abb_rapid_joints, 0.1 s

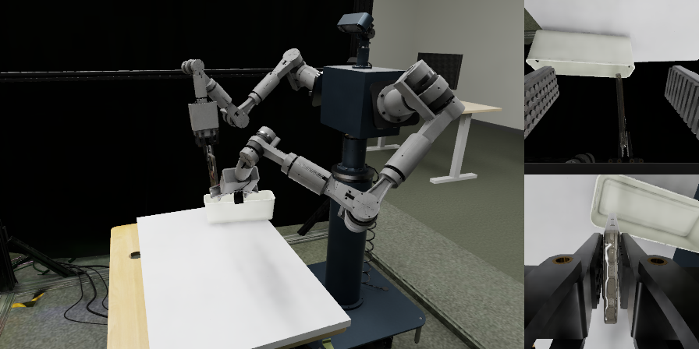R joints -35 99 107 -88 9 140 104, 475 -168 273, -6 10 -99, -100 -7 5, 10. L joints 38 78 -66 -82 -83 75 -136, 463 95 215, -6 -77 -64, 100 -7 -1, 78. Camera 741 1147 684, -32 -88 -34, -94 34 0
T_ROB_R: MoveAbsJ [-34.7,98.9,106.5,-87.9,9.3,139.7,103.8], vmax, fine, tool0;
T_ROB_R: g_MoveTo 9.6;
T_ROB_L: MoveAbsJ [38.4,78.3,-65.9,-82.0,-82.7,75.3,-136.4], vmax, fine, tool0;
T_ROB_L: g_MoveTo 77.8;

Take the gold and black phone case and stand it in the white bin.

T_ROB_R: MoveAbsJ [-32.5,98.2,107.8,-81.7,4.5,140.3,109.7], vmax, fine, tool0;
T_ROB_R: g_MoveTo 3.9;
T_ROB_L: g_MoveTo 80.6;
